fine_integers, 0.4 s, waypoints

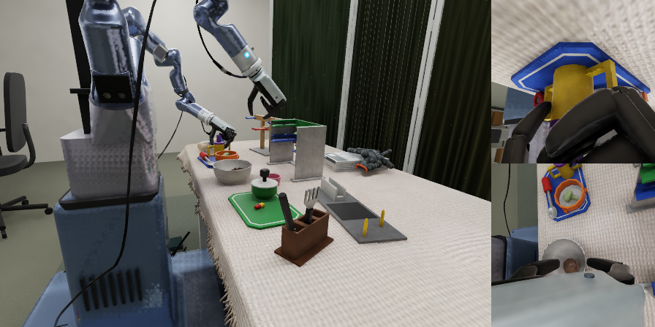R 366 -12 204, -26 50 -83, 94 -5 -33, 33, tips -11 70 132, -10 125 138, -16 85 83, -34 84 78, -53 89 76. L 298 291 47, -41 -59 -70, 82 -57 -1, 44, tips 21 62 129, 24 128 136, 23 85 77, 39 86 69, 57 92 62. Camera 102 -782 286, 27 92 -28, 96 -28 0
36631,-1199,20369,-19275,-16768,-1833,3328,-1092,7010,13180,-984,12541,13824,-1641,8478,8323,-3422,8392,7830,-5343,8915,7558,29838,29089,4730,23087,12097,-9788,4382,2068,6239,12872,2355,12766,13555,2264,8498,7731,3914,8634,6909,5659,9237,6237

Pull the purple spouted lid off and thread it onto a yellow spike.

36611,-1195,20366,-19272,-16787,-1837,3913,-1093,7061,13168,-984,12533,13822,-1641,8478,8325,-3423,8391,7833,-5343,8915,7558,30072,29142,4804,23007,12152,-9680,2113,2068,6238,12872,2356,12763,13555,2264,8498,7730,3914,8634,6909,5660,9237,6238
